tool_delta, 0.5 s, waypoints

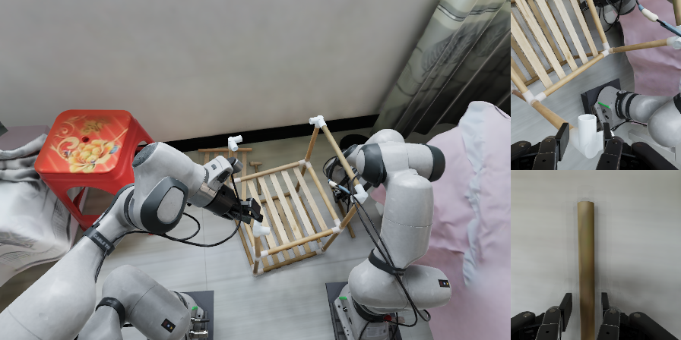R 411 1311 615, -15 99 -4, 96 16 22, 36. L -10 755 298, 62 78 -9, 77 -63 -15, 42. Camera 1338, -1 86 52, 100 1 0

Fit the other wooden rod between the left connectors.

R501501514500500500496 L501501517499500500496
